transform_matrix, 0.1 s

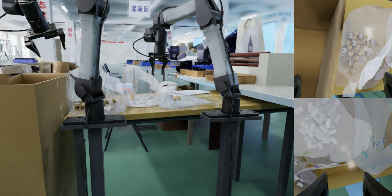R 305 -31 158, 2 9 -100, -32 -94 -10, 42. L 201 430 256, 56 -17 -81, 16 -94 30, 97. Camera -692 178 220, 97 -15 -19, -15 -99 0
right matrix: 0.946 -0.322 0.021 0.305 -0.323 -0.942 0.093 -0.031 -0.011 -0.095 -0.995 0.158; gripper: 0.042
left matrix: 0.814 0.165 0.557 0.201 0.303 -0.938 -0.166 0.430 0.495 0.304 -0.814 0.256; gripper: 0.097

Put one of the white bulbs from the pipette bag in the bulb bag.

right matrix: 0.686 -0.727 0.014 0.352 -0.727 -0.685 0.048 -0.105 -0.025 -0.043 -0.999 0.146; gripper: 0.043
left matrix: 0.814 0.165 0.556 0.201 0.303 -0.938 -0.166 0.430 0.495 0.304 -0.814 0.256; gripper: 0.098
